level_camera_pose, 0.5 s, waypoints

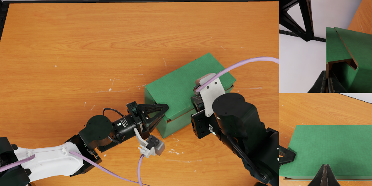R 124 623 245, -37 60 71, 89 1 46, 0. L 52 663 241, 89 0 46, 10 98 -18, 2. Camera 850, -2 92 40, 100 2 0
R531656311463560571589501546000 L513666310589500546510598482002

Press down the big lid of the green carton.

R533660316470579553587500549000 L513667310589500546510598482000
